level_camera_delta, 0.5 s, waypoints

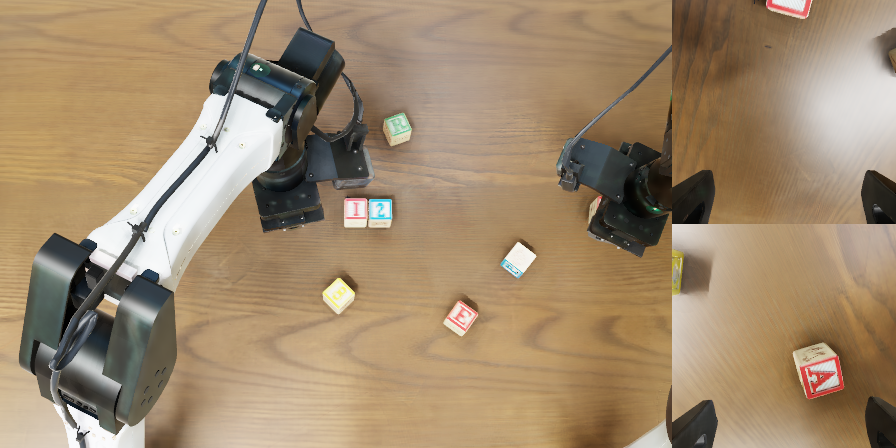R 336 821 313, -9 98 17, 43 -12 90, 70. L -55 790 315, 1 100 3, 24 2 -97, 69. Camera 914, 0 94 34, 100 0 0

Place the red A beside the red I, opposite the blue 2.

R529508531480475487499 L395488468498475500501
